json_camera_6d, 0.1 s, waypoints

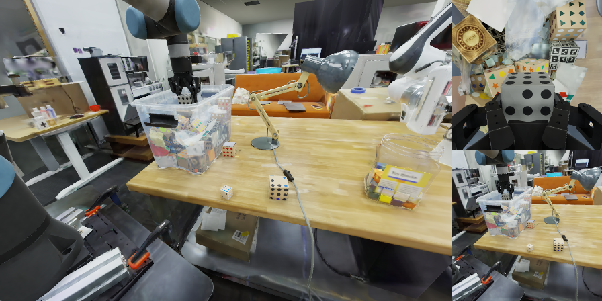R -157 -206 703, 6 87 49, 93 12 -33, 53. Camera 420, -6 -87 -48
{"arm": {"position": [-0.157, -0.206, 0.703], "rotation": [0.351, -0.477, 0.805, 0.934, 0.124, -0.334], "gripper": 0.053}}

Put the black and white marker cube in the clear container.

{"arm": {"position": [-0.158, -0.181, 0.718], "rotation": [0.391, -0.463, 0.795, 0.919, 0.146, -0.367], "gripper": 0.013}}
